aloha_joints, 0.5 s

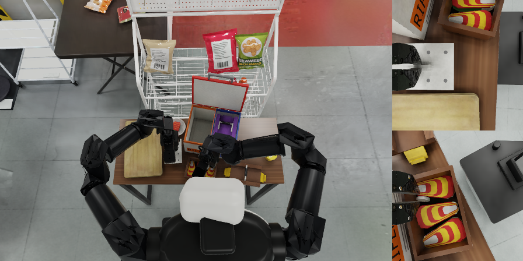R joints -85 -25 111 -109 9 26 69, 349 -15 70, -2 -2 -100, 45 89 -3, 13. L joints -77 38 -94 -80 -26 -40 -69, 430 159 71, -6 0 -100, -2 100 0, 7. Camera 9 43 1347, 38 0 -93, -3 -100 -1
[-1.340, 0.664, -1.635, -1.404, -0.454, -0.700, -1.203, 0.07, -1.492, -0.432, 1.945, -1.910, 0.163, 0.450, 1.208, 0.14]

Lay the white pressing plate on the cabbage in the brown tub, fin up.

[-1.411, 0.795, -1.579, -1.654, -0.289, -0.548, -1.379, 0.00, -1.532, -0.489, 1.906, -2.022, 0.143, 0.533, 1.234, 0.21]
